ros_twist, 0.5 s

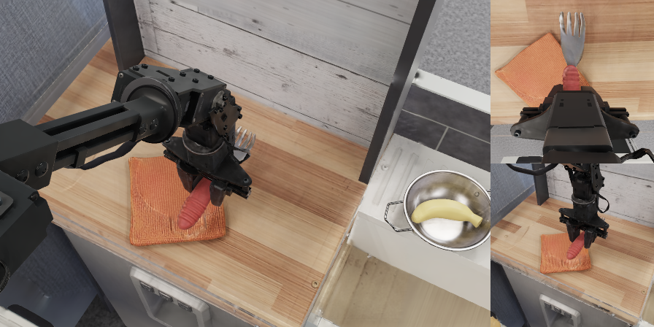R 268 -5 61, -1 1 -100, -2 -100 -1, 21. Camera 26 -184 604, 45 25 -86, 48 -88 0

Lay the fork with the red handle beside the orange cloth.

twist: {linear: {x: -0.016, y: -0.129, z: -0.069}, angular: {x: 0.00, y: -0.05, z: 0.14}}
gripper: {position: 0.000}
